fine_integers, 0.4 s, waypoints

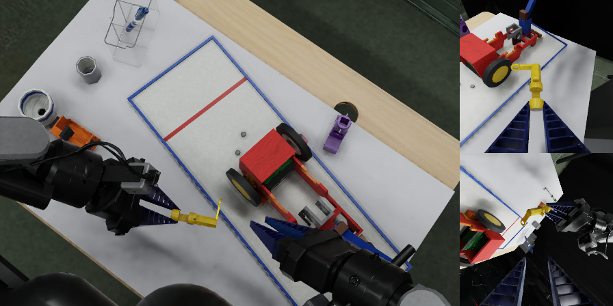R 282 36 214, -6 85 -52, -62 38 68, 34. L 220 168 130, 29 -79 -55, -89 -43 15, 19. Camera 146 -2 1197, 19 14 -97, 59 -81 0
28180,3648,21448,-8780,23709,13548,3365,22017,16786,13017,20203,-11532,9593,1943

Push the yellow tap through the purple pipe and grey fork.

27156,5125,20601,-12923,22584,12201,3440,22762,16665,13150,18364,-14082,8784,0
